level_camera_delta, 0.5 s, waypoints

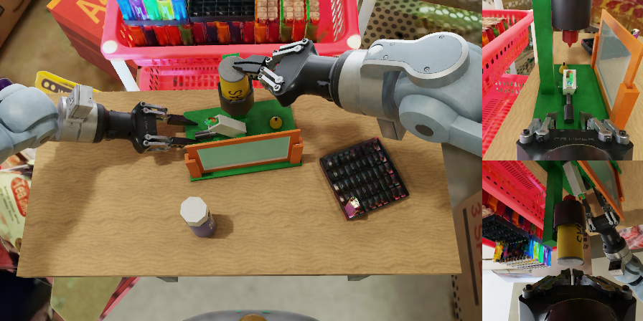R -29 579 354, -75 50 43, -49 0 -87, 4. L -126 809 350, 84 53 12, 14 0 -99, 35. Camera 1364, -4 94 34, 100 4 0

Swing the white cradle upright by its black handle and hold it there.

R497504503500500500499 L512511501500500500501
